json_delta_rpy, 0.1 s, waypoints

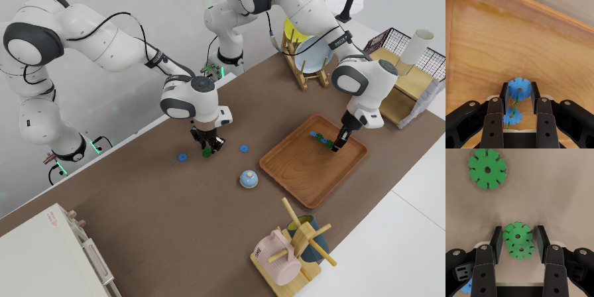R 359 -11 11, 0 1 -100, 94 33 0, 42. L 683 353 37, 1 -26 -97, 32 -91 25, 32. Camera 877 -376 957, -42 36 -83, 65 76 -1

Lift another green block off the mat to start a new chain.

{"right": {"position": {"x": -0.6, "y": -1.4, "z": -2.1}, "rotation": {"roll": -0.3, "pitch": 0.2, "yaw": 0.1}, "grip": 0.42}, "left": {"position": {"x": 0.4, "y": -0.4, "z": -0.1}, "rotation": {"roll": 0.1, "pitch": 0.1, "yaw": 0.1}, "grip": 0.00}}
